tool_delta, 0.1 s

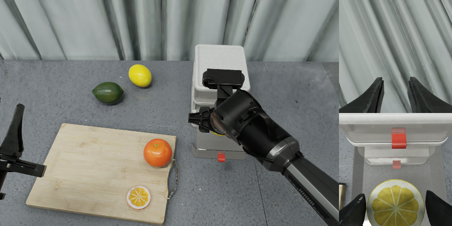R 118 524 391, 7 83 55, 100 -4 -7, 57. L -221 298 245, 25 -42 87, 92 38 -8, 23. Camera 653, 0 78 62, 100 0 0

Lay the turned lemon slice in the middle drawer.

R505505492499502500496 L491501503499497499502
